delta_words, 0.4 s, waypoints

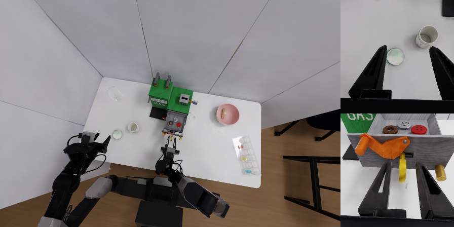R 9 830 82, 18 20 96, 98 6 -19, 29. L -339 711 84, 14 64 75, 98 0 -18, 58. Camera 952, 0 96 27, 100 0 0

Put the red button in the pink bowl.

R left 4 up 32 near 11 tipnear 1 ccw 1 tipright 1 open 1 L right 0 open 1
